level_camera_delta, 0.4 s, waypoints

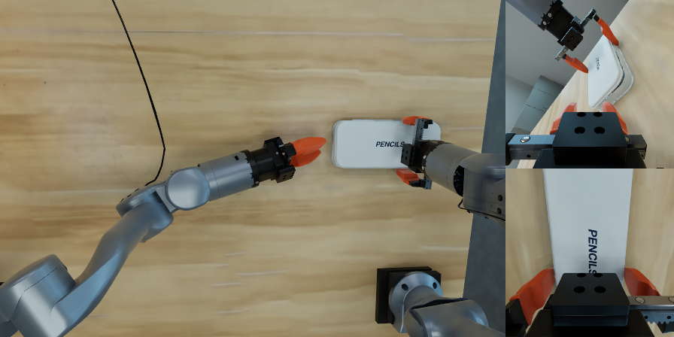R 365 708 -46, 0 99 14, 2 -14 99, 89. L 189 677 -47, 95 19 25, -2 83 -56, 32. Camera 734, 11 99 -12, 99 -11 0

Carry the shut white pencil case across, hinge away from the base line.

R500498500500500500489 L500500500500500500501
